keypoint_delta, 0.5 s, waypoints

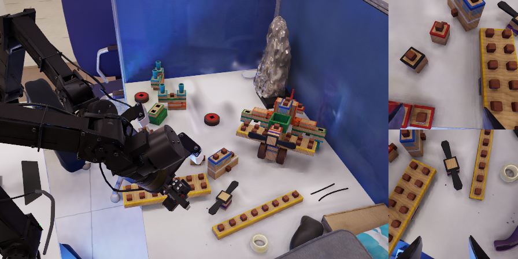R -34 579 517, 42 82 40, 63 5 -77, 46. L -136 642 716, 70 70 16, 25 -2 -97, 76. Camera 740, 0 63 78, 100 0 0

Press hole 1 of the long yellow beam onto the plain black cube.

R599499531471534449452529437 L500498499501500494499501503
